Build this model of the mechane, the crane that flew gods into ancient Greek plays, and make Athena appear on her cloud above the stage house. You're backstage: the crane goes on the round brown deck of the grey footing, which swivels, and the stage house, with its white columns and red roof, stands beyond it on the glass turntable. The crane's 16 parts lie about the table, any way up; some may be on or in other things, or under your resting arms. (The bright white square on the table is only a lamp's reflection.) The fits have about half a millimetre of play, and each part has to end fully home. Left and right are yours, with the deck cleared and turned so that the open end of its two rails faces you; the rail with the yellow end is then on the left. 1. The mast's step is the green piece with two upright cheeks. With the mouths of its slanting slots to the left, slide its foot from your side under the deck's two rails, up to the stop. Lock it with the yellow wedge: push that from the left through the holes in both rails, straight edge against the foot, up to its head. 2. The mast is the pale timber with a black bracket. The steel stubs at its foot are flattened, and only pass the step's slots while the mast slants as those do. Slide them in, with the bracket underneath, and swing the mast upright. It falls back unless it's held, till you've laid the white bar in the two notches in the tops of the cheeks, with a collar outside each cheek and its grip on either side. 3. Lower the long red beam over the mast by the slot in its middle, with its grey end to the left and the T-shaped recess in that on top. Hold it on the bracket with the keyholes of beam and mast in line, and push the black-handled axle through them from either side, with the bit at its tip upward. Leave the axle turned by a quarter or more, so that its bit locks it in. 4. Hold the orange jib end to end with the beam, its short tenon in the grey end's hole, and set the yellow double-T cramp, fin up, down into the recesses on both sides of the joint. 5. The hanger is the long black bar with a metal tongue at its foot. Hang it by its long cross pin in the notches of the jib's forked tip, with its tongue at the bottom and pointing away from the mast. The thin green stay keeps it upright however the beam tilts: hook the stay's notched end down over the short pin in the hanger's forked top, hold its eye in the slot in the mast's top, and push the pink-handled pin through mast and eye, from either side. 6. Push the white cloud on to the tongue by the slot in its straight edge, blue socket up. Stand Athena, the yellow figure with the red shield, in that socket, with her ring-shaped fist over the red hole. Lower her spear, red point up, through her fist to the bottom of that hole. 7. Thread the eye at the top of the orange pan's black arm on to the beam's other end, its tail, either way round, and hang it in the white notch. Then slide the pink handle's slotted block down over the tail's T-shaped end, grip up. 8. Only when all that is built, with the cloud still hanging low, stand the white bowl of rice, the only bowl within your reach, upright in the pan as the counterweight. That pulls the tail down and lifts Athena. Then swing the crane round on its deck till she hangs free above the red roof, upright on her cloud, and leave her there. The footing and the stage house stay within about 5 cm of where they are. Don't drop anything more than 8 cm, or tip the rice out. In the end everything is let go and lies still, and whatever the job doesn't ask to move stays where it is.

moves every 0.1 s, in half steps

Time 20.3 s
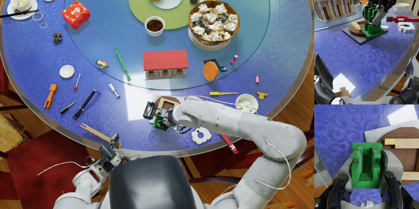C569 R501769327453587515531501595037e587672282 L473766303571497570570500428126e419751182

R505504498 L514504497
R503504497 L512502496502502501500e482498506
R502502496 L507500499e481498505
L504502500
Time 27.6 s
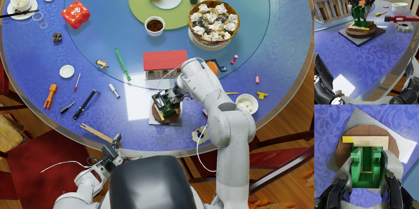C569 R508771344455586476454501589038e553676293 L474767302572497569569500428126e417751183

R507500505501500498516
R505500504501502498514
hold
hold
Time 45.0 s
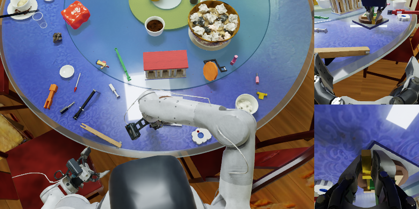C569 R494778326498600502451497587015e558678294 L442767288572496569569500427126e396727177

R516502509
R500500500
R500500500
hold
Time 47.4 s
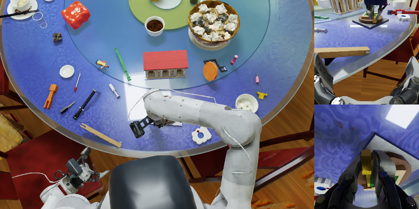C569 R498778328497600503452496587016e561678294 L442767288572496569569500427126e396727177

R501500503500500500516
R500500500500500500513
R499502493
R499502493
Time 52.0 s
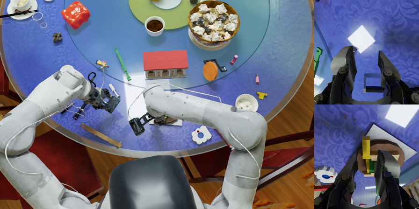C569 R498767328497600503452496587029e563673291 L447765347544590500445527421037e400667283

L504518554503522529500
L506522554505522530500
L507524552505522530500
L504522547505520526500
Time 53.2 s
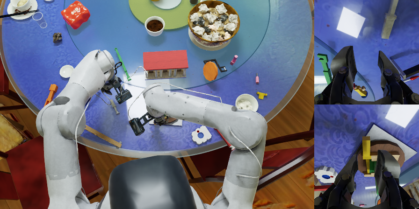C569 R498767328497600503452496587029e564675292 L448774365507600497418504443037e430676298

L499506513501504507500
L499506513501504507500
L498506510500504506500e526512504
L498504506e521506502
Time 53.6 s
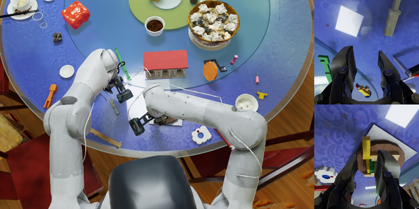C569 R498767328497600503452496587029e564675292 L449775367503600497416501445037e434678298

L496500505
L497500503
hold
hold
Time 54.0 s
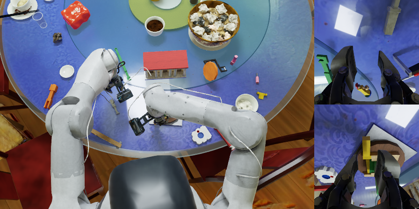C569 R498767328497600503452496587029e564674291 L448775368502600497416500445037e435678298

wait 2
R500500478 L501500470493504495500
R500500459 L502500442486506492500
R500498452 L502498438484506491500
R501498472 L502498464490504494500
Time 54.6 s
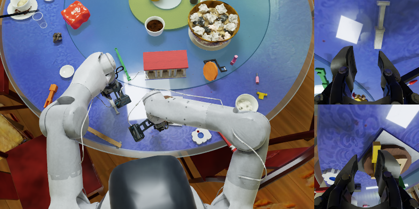C569 R498768321497600503452496587029e566672290 L449775358506599488414499449037e432675297

R500498478 L501498472492504494500
R500498478 L501498470493504495500
R501498477 L501498470493504495500
R501498481 L501498477493504495500
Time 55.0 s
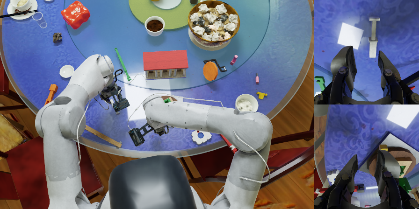C569 R498768317497600503452496587029e566671289 L449775352510598483413500451037e431673296

R500498485 L501498481495502496500
R498498488 L500500485
R500498489 L501498487497502497500
R500498489 L503498488
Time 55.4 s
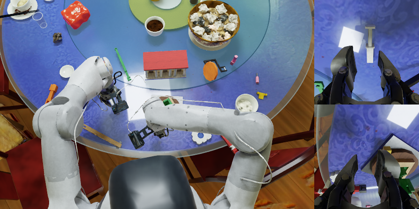C569 R498768314497600503452496587029e567670289 L449775349511597480412500452037e429672296

R499498491 L500498489496502498500
R499498491 L501498487
R500498494 L500500494
Re507506503
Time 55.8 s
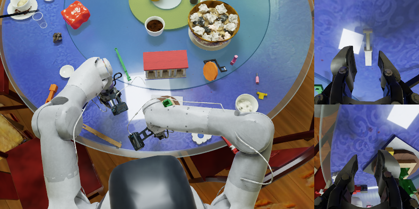C569 R498767313497600503452496587029e567670288 L449775347511597478412500453037e429671296

Re507506503
hold
hold
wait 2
L502514496
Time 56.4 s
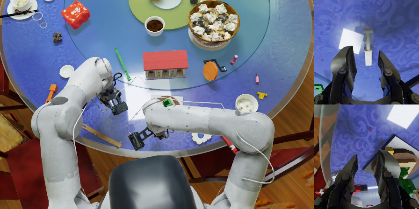C569 R498767313497600503452496587029e568671289 L449775348512597479412500453037e429672296

L503528493
L505532489
L503522493
L502518494
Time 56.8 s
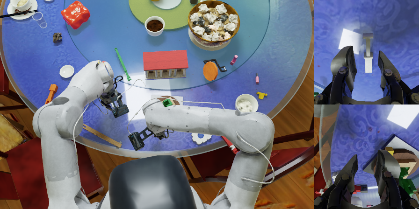C569 R498767313497600503452496587029e568671289 L449780346512597479412500453037e429673296

L504516495
L502516494
L502514494
L502510496
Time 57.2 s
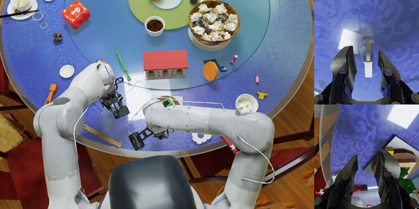C569 R498767313497600503452496587029e568671289 L450783346512597479412500453037e429675297

L503510497
L503512497
L503514497
L502508496498500499463
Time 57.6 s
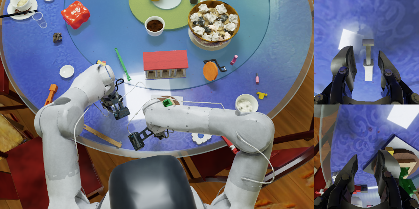C569 R498767313497600503452496587029e568671289 L450785345512597478412500453030e429676297

L502504496498502499463
L502502501500502500477
L500502500500500500487
L500502500500500500487
L500502500500500500487
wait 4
R496490505511494511500 L500478500
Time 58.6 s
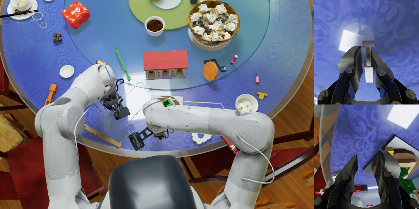C569 R498767313495600504451494587029e569671288 L450784345512597478412501453013e429675297

R490478509521488522500 L500456500
R491472505524486525500 L498440504
R491470505527486524500 L497440501
R492472503527486524510 L503458499497486492490
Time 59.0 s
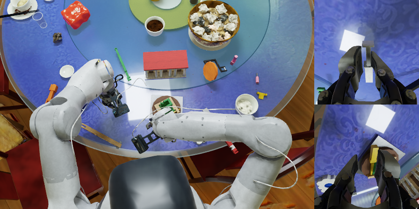C569 R496762316477595522446469578030e581672285 L451774345514596478413502452013e428670295

R492472503525484523510 L507474499494472482490
R494472504525486523506 L510482497493468480490
R493472506525486523500 L512484496492470482490
R492472503525486523500 L514482497493470480490
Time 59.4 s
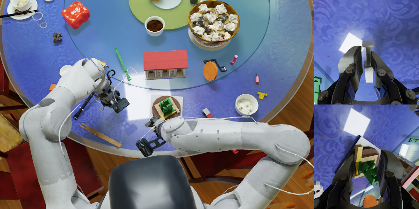C569 R494755318458583536446445564037e593676281 L454770345533592478426510433013e421669293

R493474506524488525500 L512482498493470480490
R494478504524486525500 L512482496491470479490
R495478502525486523500 L514482497491470479490
R495478502523488522500 L512484496492470482490
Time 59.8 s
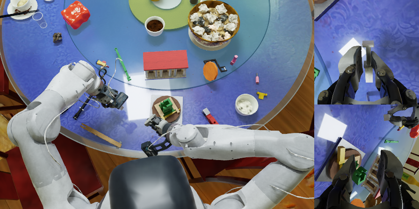C569 R491749319439565545452424545037e603682277 L456767344551585483446516417013e413670291

R494478504523488522500 L512482496492470482490
R494478504523486522500 L513480495489470480490
R494480504523486522500 L513482495486470481490
R497480507522488524500 L513482495483470484490e492492493
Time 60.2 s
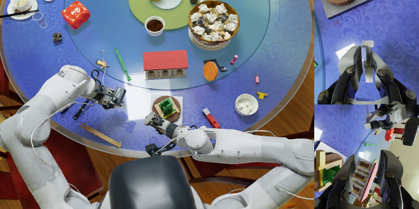C569 R489743321424544549463410524037e609689273 L460764344565575489469514406013e407669288

R497480507522488524500 L513482495482472486490e500490494
R497480507523488522500 L509486495480474490490
R496480509523488522500 L509486493479474487490
R497480512525488523500 L509484495479472487490
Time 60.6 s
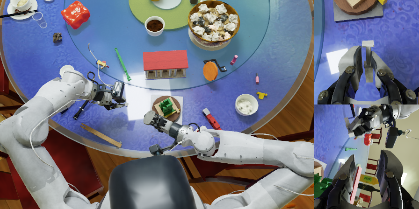C569 R487736321413520546479402503037e613695271 L463760343575566493490502401013e406668287

R497482512525488523500 L509486495477472488490
R501494509512496513500 L509486495477474486490e510488497
R503506508e493488506 L509486495479474487490e512486498
R501502503e492480503 L509488493477474488490
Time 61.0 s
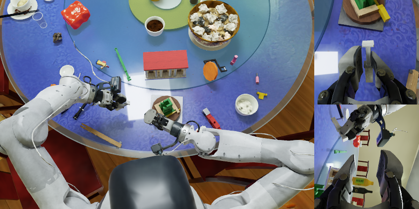C569 R487735322411508544488401495037e612697272 L466756343582557500510485402013e407666286

L509486493477476488490
L509486493475478488490
L511484494473478487490
L511486494473482487490
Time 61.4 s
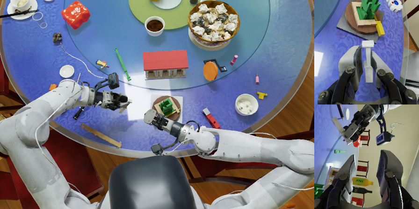C569 R487735323411509544488401494037e612696273 L468753342588548504524465409013e407665286

L511486494474484485490
L510486496472482484490e411544474
L515478495472482478490e416548474
Re496488500 L521474496473484476490
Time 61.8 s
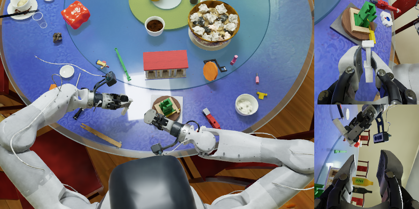C569 R487735323411509544488401494037e612695273 L470750342592539507530444423013e396671283

Re495488502 L519478495472484480490
L516482493473486482490
L513482495473486482490
L515484495473486480490
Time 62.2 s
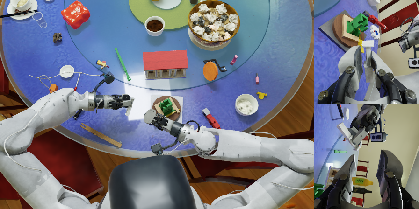C569 R487735323411509544487401494037e611694273 L474746341596527511529425440013e393674281

L515484495473486480490e474524489
L514484493472488478490e469532487
L515478495475488472490
L518482494476488473490
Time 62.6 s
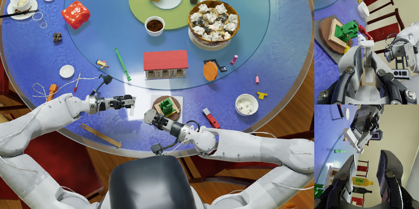C569 R487735323411509544487401494037e611694273 L476742341598513517519411459013e389679280

L516482493476490473490e474538489
L514482493475492472490e470546488
L514480497475490472490
L510490496486494486490
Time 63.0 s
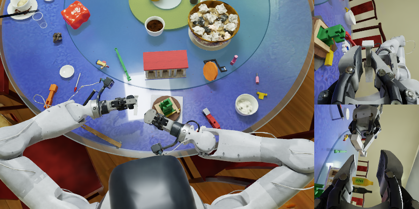C569 R487735323411509544487401494037e611694273 L479739340597499523505403475013e385686279

L509492495488496487490
L509486499485494483490e490524494
L510490496485494483490e490524494
L508486497486494481490
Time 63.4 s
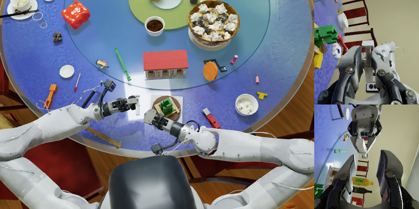C569 R487735323411509544487401494037e611694273 L481737340596491527495401485013e383689278

L508488497487494484490
L510490497486494486490
L508490497490496487490
L503494497496498494490
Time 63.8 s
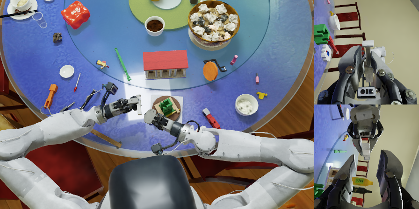C569 R487735323411509544487401494037e611694273 L482735339594485532486401493013e383691278

hold
hold
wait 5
R486502507
R474504515499498497500
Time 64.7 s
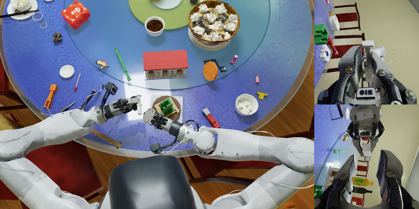C569 R485735324411509544487401495037e610694275 L482735339593484532486401493013e383691278

R472504515
R484502508
R485504505
R485502505
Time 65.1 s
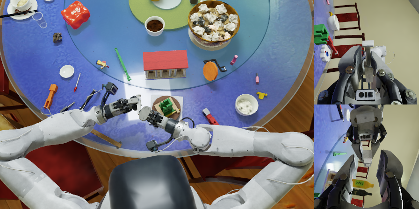C569 R482736326411510544486401495037e606693279 L482735339593484532486401493013e383691278

R485502505e478486517
R487502505e479484515
R489502506
R489502506
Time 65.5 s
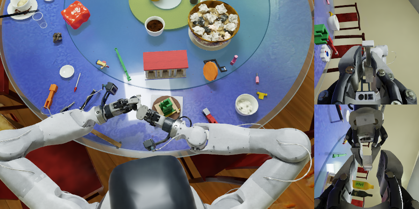C569 R479736327411510544486401495037e603691281 L482735339593484532486401493013e383691278

R490500504
R493502501499500502463
R497500501499500502463
R498502499500500500476e495492502
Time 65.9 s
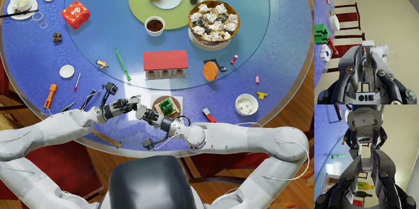C569 R478736328411509544487401495015e601691282 L482735339593484532486401493013e383691278

R500502500500500500487e496492500
R501502498501500498487
R501502498500500500487
hold
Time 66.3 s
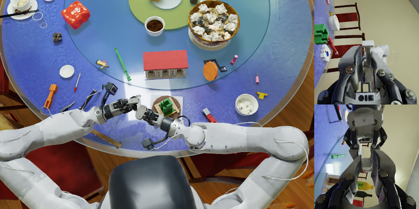C569 R478736328411509544487401494015e601690282 L482735339593484532486401493013e383691278

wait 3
L502500501500500500516
L502500501500500500516
L500500500500500500513
hold
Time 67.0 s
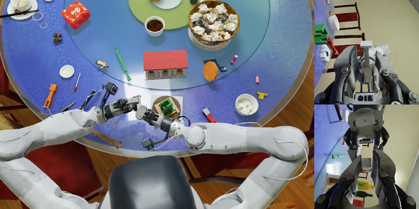C569 R478736328411509544487401495015e601690283 L482735339593484532486401493028e383691278

hold
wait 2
L481504494
L460506486
L454510486
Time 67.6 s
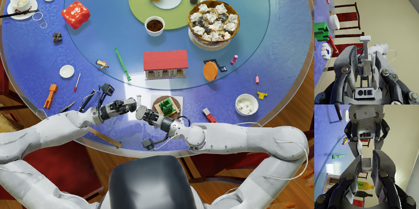C569 R478736327411509544487401495015e601690282 L477735337593484532486401493028e380692275

L462510487
L471506490
L483504495
L486504497
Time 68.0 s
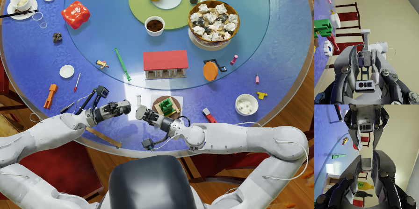C569 R478736327411509544487401495015e601690282 L472736336593484532486401493028e378692271

L485504494
L484504496
L486504497
L487504495
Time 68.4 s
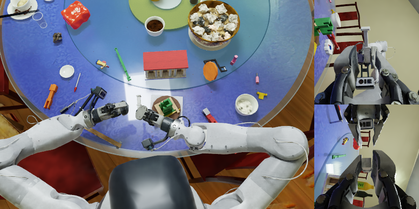C569 R478736327411509544487401495015e601690282 L470737335593484532486401493028e376692270

L486504497
L486504497
L490504498
L496504500
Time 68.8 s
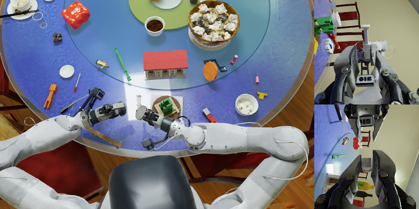C569 R478736327411509544487401495015e601690282 L468737334593484532486401493028e375692268

hold
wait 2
L481502492505496513500
L463500485513490527500
L455492484518488531500
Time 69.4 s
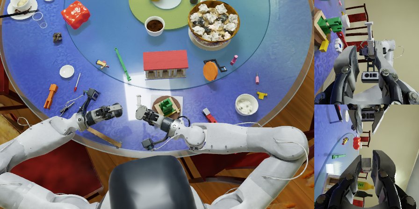C569 R478736327411509544487401495015e601690282 L463738332594495535500401486028e372690260

L458490481518490529500
L457490483518488529540
L457490484518488529540
L458488487521490528540
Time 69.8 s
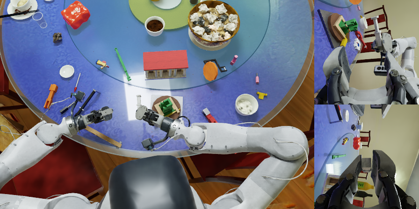C569 R478736327411509544487401495015e601690282 L454738328590512542525406475066e365693241

L456490491522492526528
L454494496524494525516
L452498502527496524506
L452502506527496524500
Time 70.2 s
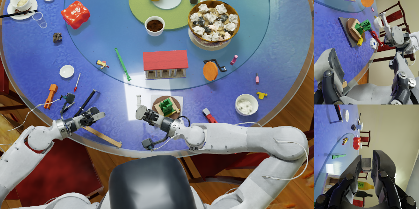C569 R478736327411509544487401495015e601690282 L444739327585522548543419460087e364703227

L449506509529496525500
L449508509529498525500
L449508509530500523500
L453508504530502521500
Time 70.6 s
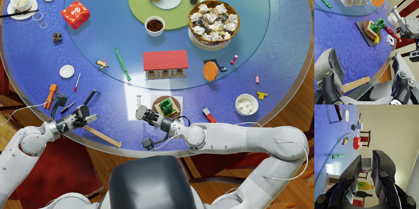C569 R478736327411509544487401495015e601690282 L434742328581526553556439444088e365707221

L456510501528504520500
L462510497529510518500
L466508495530514517500
L467514491528514516500
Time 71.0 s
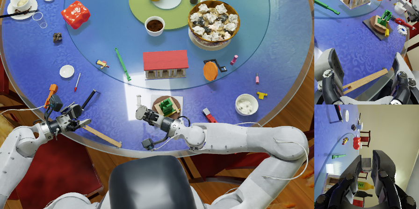C569 R478736327411509544487401495015e601690282 L427744327582525551557462428088e365710219

L467516491528514516500
L470526490525518512500
L470534488524522510500
L474550485520526510500
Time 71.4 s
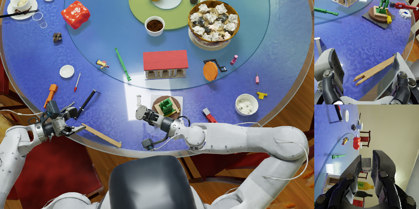C569 R478736327411509544487401495015e601690282 L421749324587523544548482414088e365712222

L477560482517530507500
L481576473513536510500e511342673
L474578470511534509500e526362679
L469570470513534510500e535368685
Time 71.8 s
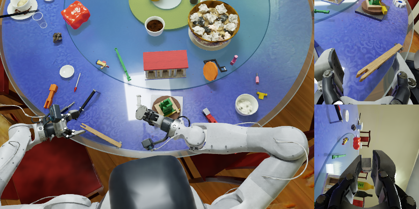C569 R478736327411509544487401495015e601690282 L421758322592522533536490407088e364706232

L469556474510528508500e536366675
L471554475510526508500e542368682
L473550476508526507500e547372681
L476546479508524507500e549376680
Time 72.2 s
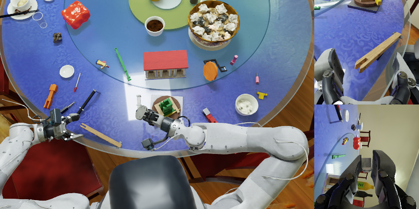C569 R478736327411509544487401495015e601690282 L418764320594522525527495404088e365706239

L479538483506522507500e552378673
L480532485505518509500e552384664
L480526485505516509500e552390653
L477524486504514510500e551400640
